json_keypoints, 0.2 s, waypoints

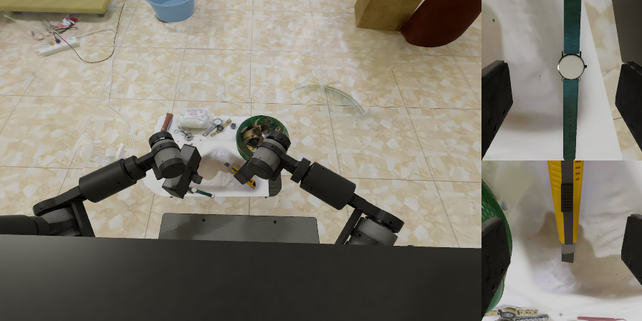R 450 -26 101, 17 21 -96, -77 63 0, 58. L 397 179 70, -2 -5 -100, -96 29 0, 55. Base. Head 0 64. Camera 148 -5 817, 42 1 -91, 3 -100 0
{"right": {"points": [430.0, -51.0, 216.6, 480.3, -50.7, 100.9, 420.1, -1.3, 101.1]}, "left": {"points": [399.3, 185.5, 189.7, 361.2, 190.0, 70.0, 432.9, 168.0, 69.8]}, "base": [0.0, 0.0, 0.000], "head": [0.000, 1.115]}

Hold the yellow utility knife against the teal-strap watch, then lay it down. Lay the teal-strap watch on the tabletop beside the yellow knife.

{"right": {"points": [431.2, -51.7, 211.7, 477.3, -48.1, 95.8, 424.6, -4.8, 96.3]}, "left": {"points": [398.2, 185.0, 188.1, 368.1, 187.2, 68.2, 424.5, 169.7, 68.3]}, "base": [-1.1, 0.8, 0.001], "head": [0.000, 1.112]}
